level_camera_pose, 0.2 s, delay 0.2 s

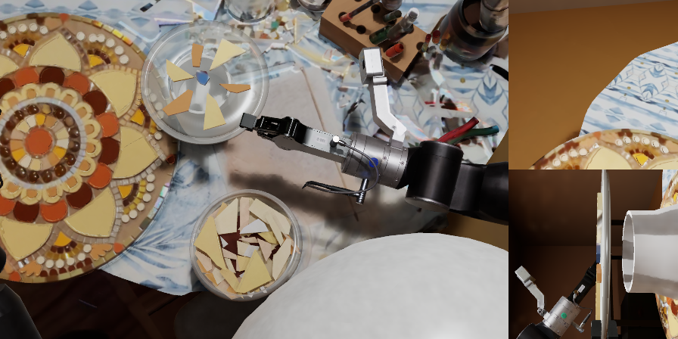R -7 822 197, -96 0 29, 0 100 0, 4. L -403 841 209, -34 60 72, 90 -1 43, 69. Camera 1019, 0 99 16, 100 0 0
R498705299404500529500600500004 L399710302466560572590499543069

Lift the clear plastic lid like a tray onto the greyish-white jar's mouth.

R497705300404499529499600500000
